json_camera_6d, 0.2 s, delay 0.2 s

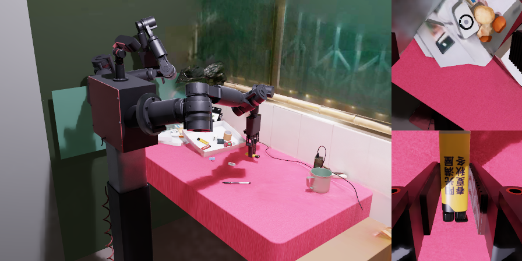R 307 126 2020, 1 93 36, 60 -29 74, 23. L -235 -280 2232, 22 83 52, 95 -7 -29, 86. Camera 861, 0 -94 -34
{"right": {"position": [0.307, 0.126, 2.020], "rotation": [-0.796, -0.212, 0.566, 0.605, -0.292, 0.741], "gripper": 0.023}, "left": {"position": [-0.235, -0.280, 2.232], "rotation": [0.206, -0.557, 0.804, 0.953, -0.072, -0.293], "gripper": 0.086}}

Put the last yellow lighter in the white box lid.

{"right": {"position": [0.293, 0.119, 2.029], "rotation": [-0.773, -0.237, 0.589, 0.635, -0.296, 0.714], "gripper": 0.018}, "left": {"position": [-0.237, -0.281, 2.234], "rotation": [0.207, -0.557, 0.804, 0.953, -0.071, -0.294], "gripper": 0.086}}
